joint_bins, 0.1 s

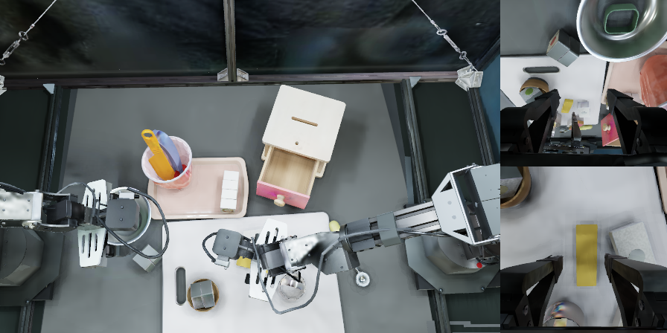R joints 7 13 23 -11 38 31, -32 -44 40, 8 28 -96, 96 -27 1, 42. L joints 6 -31 55 -2 35 6, 22 196 128, 1 -50 -86, 100 1 0, 55. Camera -170 -17 995, 35 -2 -94, -3 -100 1

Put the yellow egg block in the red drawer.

128 128 128 128 128 128 180 128 128 128 128 128 128 235
